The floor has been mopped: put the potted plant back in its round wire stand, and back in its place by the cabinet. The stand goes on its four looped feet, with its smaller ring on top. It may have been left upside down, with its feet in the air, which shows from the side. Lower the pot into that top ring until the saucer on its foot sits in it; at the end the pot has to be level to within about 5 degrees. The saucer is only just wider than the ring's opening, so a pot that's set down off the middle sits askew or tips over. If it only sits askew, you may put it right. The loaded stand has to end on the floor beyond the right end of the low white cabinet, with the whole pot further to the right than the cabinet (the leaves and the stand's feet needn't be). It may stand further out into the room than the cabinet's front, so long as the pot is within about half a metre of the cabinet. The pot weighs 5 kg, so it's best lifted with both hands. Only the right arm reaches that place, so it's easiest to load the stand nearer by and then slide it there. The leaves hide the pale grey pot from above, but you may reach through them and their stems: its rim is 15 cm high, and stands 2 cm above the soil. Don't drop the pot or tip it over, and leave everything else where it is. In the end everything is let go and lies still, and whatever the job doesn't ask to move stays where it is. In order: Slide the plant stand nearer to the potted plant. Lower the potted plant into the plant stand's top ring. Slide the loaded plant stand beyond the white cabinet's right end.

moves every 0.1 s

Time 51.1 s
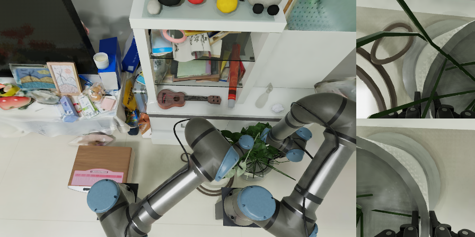C562 R651823346481597487598520502016 L604824345520598500598480503016

R501500500500500500485 L500500500500500500484
R501500500500500500485 L500500500500500500484
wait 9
L500499500
R501499500 L500498501
R501498500 L501497501
R502497501 L501497501
R502497501 L502496502
R503496502 L502495503
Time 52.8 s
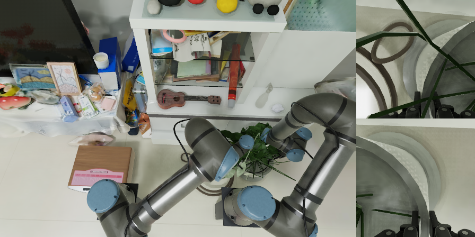C562 R651823346480597486598520502016 L604824344519598500598481503016

R503496503 L503494503
R504495503 L503493503
R504495503 L503493503
R504494502 L503492503
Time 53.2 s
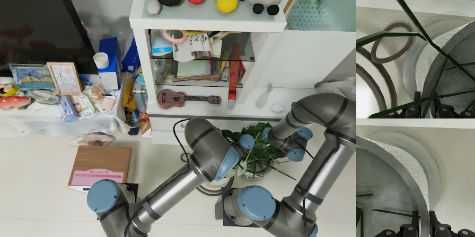C562 R651822346480597486598520502016 L604823345519598500598481503016

R504494502 L503493502
R503494502 L503493502
R503494501 L503493501
R503494501 L502493502
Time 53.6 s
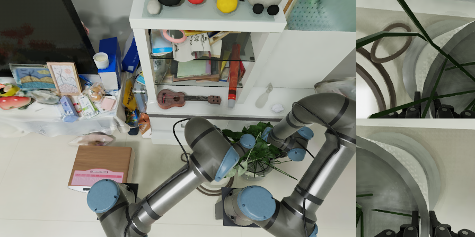C562 R652821346480597486598520502016 L605821345519598500598481503016

R503494501 L503492501
R503494501 L502493501
R503493501 L503492501
R503493502 L502493502
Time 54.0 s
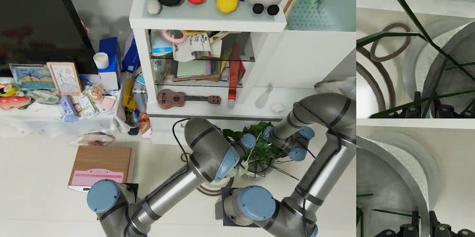C562 R652820346480597486598520502015 L605820344520598500598481503016

R503493502 L502493502
R502494502 L502493502
R502494501 L502492502
R502494501 L501492501
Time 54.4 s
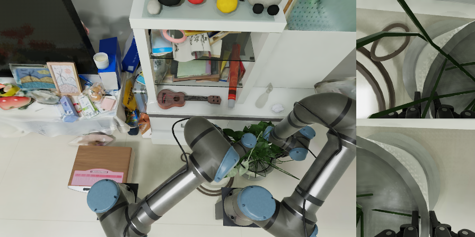C562 R652818346481597486598520502015 L605818344519598500598481503016

R502493501 L501492502
R502494502 L502493502
R502494502 L502493502
R502496502 L501495502
